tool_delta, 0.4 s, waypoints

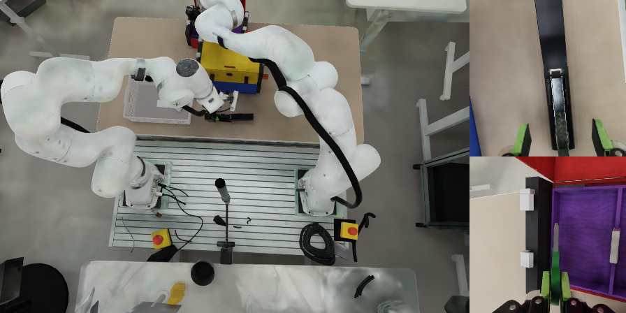R -166 1031 828, -36 89 27, 91 40 -12, 8. L -79 1094 439, 21 98 -3, -13 0 -99, 61. Camera 1164, 0 98 22, 100 0 0

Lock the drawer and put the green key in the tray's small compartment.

R496514539500501500492 L500501500500500500499
